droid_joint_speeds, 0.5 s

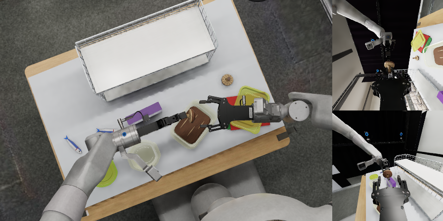R joints 29 59 -87 -97 47 -42 16, 313 -48 251, 36 93 1, 93 -36 -1, 62. L joints -51 44 100 -75 60 -34 53, 333 16 249, -2 -100 0, 0 0 -100, 11. Camera 285 88 1378, 7 -3 -100, -38 -92 0

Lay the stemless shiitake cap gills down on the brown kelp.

[-0.03, -0.09, 0.01, -0.04, -0.12, 0.08, -0.22, 0.12, 0.00, 0.00, 0.00, 0.00, 0.00, 0.00, 0.00, 1.00]
